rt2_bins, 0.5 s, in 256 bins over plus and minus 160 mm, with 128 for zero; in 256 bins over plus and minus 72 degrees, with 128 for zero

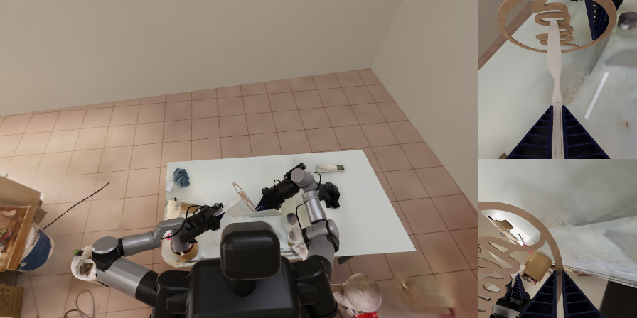R 405 -104 97, -14 73 -67, -61 -59 -52, 9. L 386 69 132, 54 -62 -57, -83 -52 -22, 13. Camera -114 6 1310, 56 -3 -83, -7 -100 -2

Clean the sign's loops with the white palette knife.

0 128 128 128 128 128 128 255 124 136 124 128 128 128 255
